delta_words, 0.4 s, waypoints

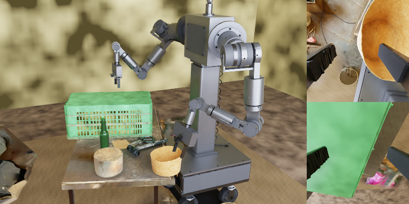R -288 694 2311, -2 100 0, -34 0 94, 96. L 142 862 1519, -27 96 -7, -52 -8 85, 66. Camera 1013, 0 34 94, 100 0 0

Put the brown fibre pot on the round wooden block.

L left 12 down 40 ccw 1 tipright 1 close 1
